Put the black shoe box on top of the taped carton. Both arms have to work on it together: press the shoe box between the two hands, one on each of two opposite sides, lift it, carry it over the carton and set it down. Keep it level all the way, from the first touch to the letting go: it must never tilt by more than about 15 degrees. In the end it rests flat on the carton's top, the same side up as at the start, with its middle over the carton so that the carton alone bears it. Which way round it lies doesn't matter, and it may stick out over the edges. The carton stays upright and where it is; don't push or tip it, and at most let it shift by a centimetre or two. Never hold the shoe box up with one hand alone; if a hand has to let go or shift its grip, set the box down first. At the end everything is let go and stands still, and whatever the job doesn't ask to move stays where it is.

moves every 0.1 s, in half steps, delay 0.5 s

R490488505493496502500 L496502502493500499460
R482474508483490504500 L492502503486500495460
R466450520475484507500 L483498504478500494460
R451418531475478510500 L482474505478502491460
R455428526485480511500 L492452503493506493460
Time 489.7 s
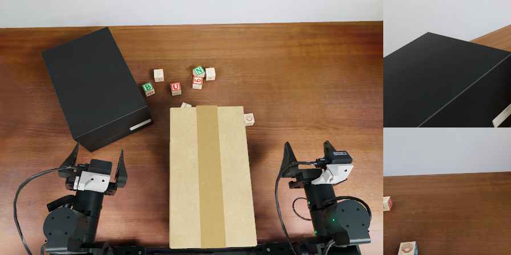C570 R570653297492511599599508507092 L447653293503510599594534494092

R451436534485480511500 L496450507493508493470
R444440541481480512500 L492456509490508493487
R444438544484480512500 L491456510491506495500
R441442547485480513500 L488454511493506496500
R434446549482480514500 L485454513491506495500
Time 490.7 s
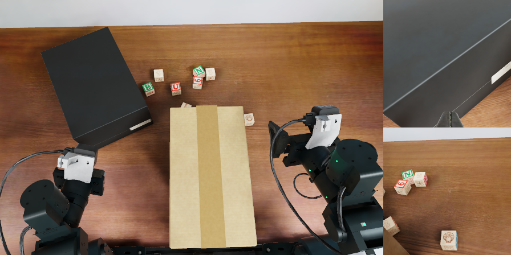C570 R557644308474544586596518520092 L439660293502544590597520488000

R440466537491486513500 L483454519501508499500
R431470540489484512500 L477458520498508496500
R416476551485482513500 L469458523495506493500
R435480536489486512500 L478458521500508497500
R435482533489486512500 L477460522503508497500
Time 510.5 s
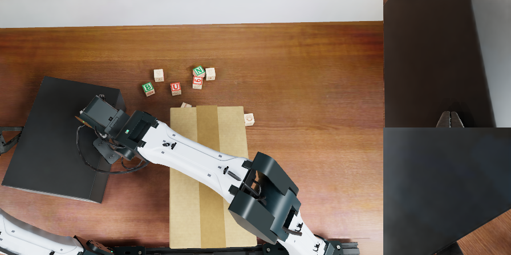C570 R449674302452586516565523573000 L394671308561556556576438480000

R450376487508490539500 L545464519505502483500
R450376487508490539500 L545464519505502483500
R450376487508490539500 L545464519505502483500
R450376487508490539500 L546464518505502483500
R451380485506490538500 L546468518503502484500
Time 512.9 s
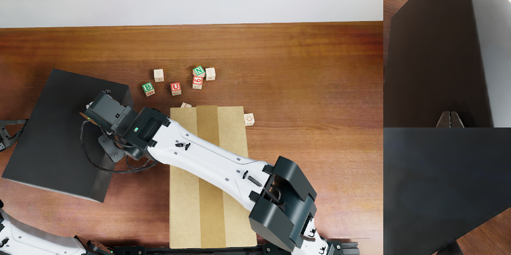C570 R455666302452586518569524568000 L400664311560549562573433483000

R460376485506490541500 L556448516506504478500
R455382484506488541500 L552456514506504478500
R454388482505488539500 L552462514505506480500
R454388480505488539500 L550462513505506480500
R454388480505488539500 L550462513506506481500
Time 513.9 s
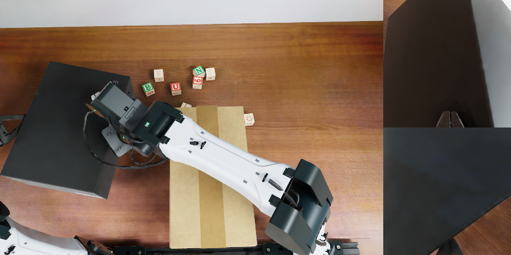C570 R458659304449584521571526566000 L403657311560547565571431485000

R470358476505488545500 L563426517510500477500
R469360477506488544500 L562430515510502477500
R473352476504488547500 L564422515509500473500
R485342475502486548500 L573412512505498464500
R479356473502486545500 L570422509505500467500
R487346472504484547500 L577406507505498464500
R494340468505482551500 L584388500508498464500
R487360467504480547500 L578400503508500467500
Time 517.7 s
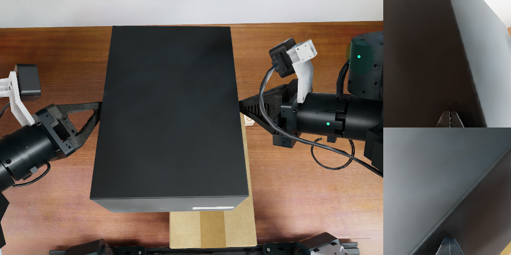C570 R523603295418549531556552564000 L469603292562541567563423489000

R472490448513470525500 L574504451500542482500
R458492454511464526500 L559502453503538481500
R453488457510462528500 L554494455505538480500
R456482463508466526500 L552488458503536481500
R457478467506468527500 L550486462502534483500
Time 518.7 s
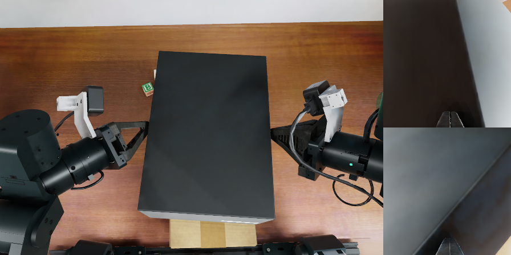C570 R537616289425552541565547559000 L482618290568543559561422486000

R463490472500474521500 L542504471494530486500
R465490473498474520500 L542504471494530486500
R463490472497474521500 L542502471494530486500
R463488475495474520500 L542502471491530486500
R463488475495474520500 L542500471491530486500
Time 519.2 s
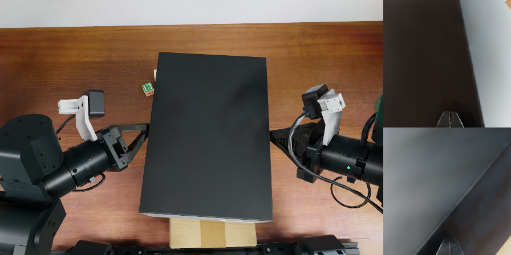C570 R537617289425551542565546560000 L482619290569542559561422485000

R463488475495474520500 L544500469491530486500
R463488475495474520500 L542498468491530486500
R463488475495474520500 L542498468491530486500
R463488475495474520500 L542498468492530488500
R463488475495474520500 L542498468492530488500
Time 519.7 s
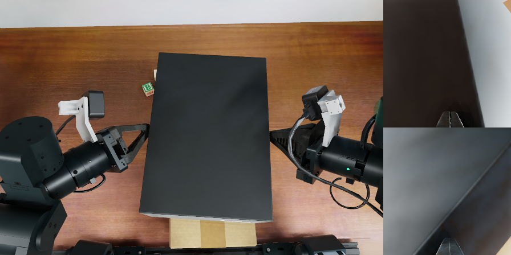C570 R537618289425551543565545561000 L482620290569541560561422484000

R474492481497482516500 L531498477495522490500
R484496488498488509500 L521500486497514494500
R491498492497492506500 L511502494497508497500
R500498497500496503500 L503504500497504500500
R510496498500498503500 L490502502497502500500
R521494498499498501500 L479500502
R537488501 L462494506
R547476505509496502500 L451484510
R553464504518498500532 L445470504509504505532
R548458500524498500532 L448462501512510508532
R533460500525496499523 L463460502516512509523
R524462503524496497540 L471456506522512509540
R523466502520498499540 L473460506520508505540
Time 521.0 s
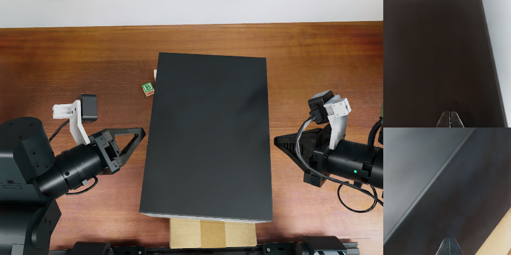C570 R541620287426554540567549556000 L478622289569544558560421489000

R524468503518500500529 L472460504517506505528
R520470505516500501510 L476462503517506505509
R513472506516498501500 L481466507517506505500
R512474505514498502519 L482468508517504505519
R511474502513500504519 L482468508513502504519
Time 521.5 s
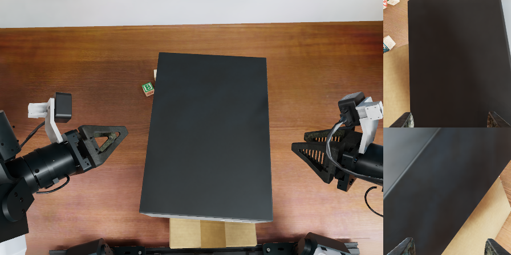C570 R550617286429554545570546555054 L469621288569546556560420492054

R513474504513500501510 L481468507511500502510
R512472505513500501500 L479468508511500502500
R509474508511500502500 L485472508513502504500
R506478508511500502500 L489474509512502505500
R503480508510500504500 L492478509510502504500
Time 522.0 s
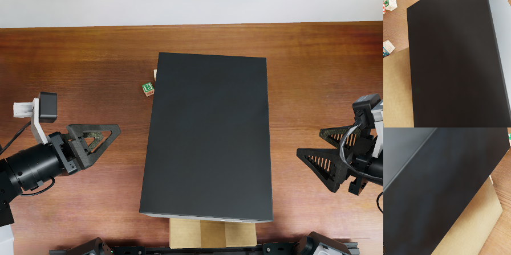C570 R554616285430553548571544555086 L465618287570544556559420488085

R502482507507500504500 L492480509507500504500
R502482507507500504500 L492482509507500504500
R503482506507500504500 L492482509506498503500
R502484504506500503500 L492486506
R500490503 L496492504
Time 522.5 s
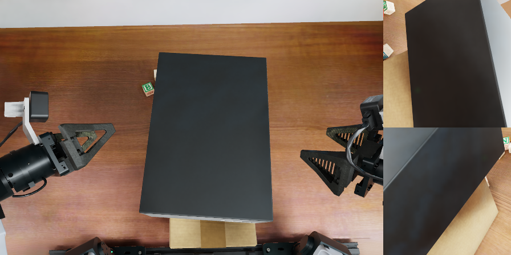C570 R555614285431552550571542556091 L463616287571542557558420486091

R499494501 L497496503
hold
hold
hold
hold
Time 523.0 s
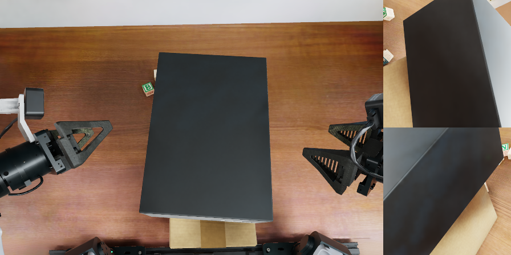C570 R556612285430550551571541557091 L462614288570541558559421484091

hold
hold
hold
hold
hold
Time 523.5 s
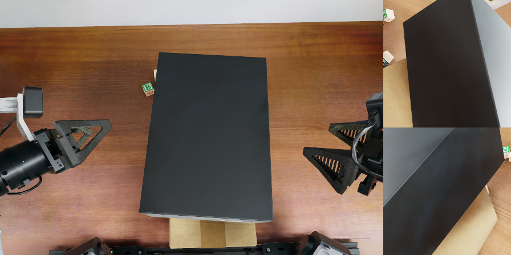C570 R556612285430549551571541558091 L462614288570541559559421484091

hold
hold
hold
hold
hold
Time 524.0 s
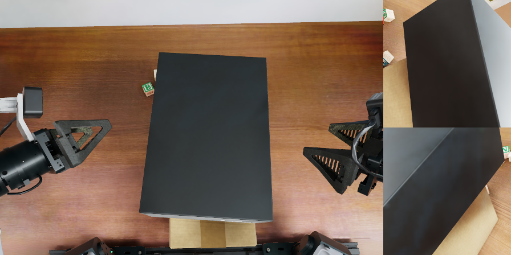C570 R556612285430549551571541557091 L462614288570541559559421484091

done
